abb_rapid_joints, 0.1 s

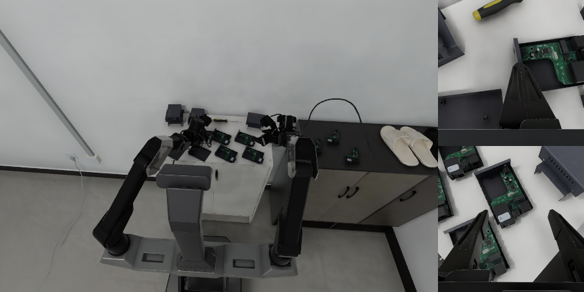R joints -1 121 -80 1 33 -30, 496 -248 85, 59 55 -60, 68 -73 0, 69. L joints -33 144 -105 -8 1 1, 539 -10 36, 71 -45 -55, -53 -85 0, 0. Camera -218 -93 934, 60 3 -80, 6 -100 0
T_ROB_R: MoveAbsJ [-1.3,121.0,-79.6,1.5,33.3,-30.0], vmax, fine, tool0;
T_ROB_R: g_MoveTo 68.7;
T_ROB_L: MoveAbsJ [-33.0,144.2,-105.4,-8.5,1.0,1.1], vmax, fine, tool0;
T_ROB_L: g_MoveTo 0.0;

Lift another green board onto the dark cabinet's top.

T_ROB_R: MoveAbsJ [6.0,128.3,-92.4,10.1,36.6,-35.0], vmax, fine, tool0;
T_ROB_R: g_MoveTo 69.2;
T_ROB_L: MoveAbsJ [-33.1,144.6,-106.3,-7.0,1.3,1.2], vmax, fine, tool0;
